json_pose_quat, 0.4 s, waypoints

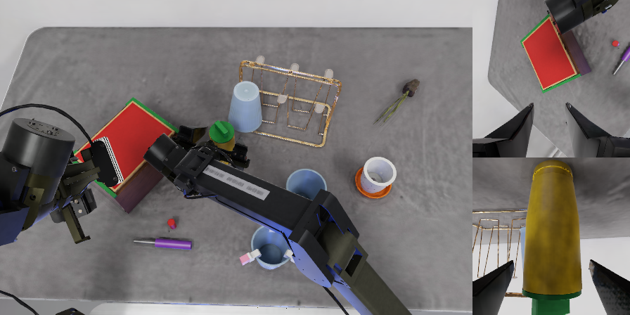R 428 56 109, 79 -29 -54, 34 94 0, 79. L 234 254 335, 57 8 -82, -76 -33 -56, 34. Camera 1 -6 864, 44 3 -90, 2 -100 -3
{"right": {"position": [0.428, 0.056, 0.109], "rotation": [0.474, 0.152, 0.863, -0.085], "gripper": 0.079}, "left": {"position": [0.234, 0.254, 0.335], "rotation": [0.204, -0.785, 0.543, -0.220], "gripper": 0.034}}

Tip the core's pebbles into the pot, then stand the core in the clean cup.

{"right": {"position": [0.428, 0.056, 0.108], "rotation": [0.473, 0.152, 0.864, -0.083], "gripper": 0.076}, "left": {"rotation": [0.204, -0.785, 0.543, -0.219]}}
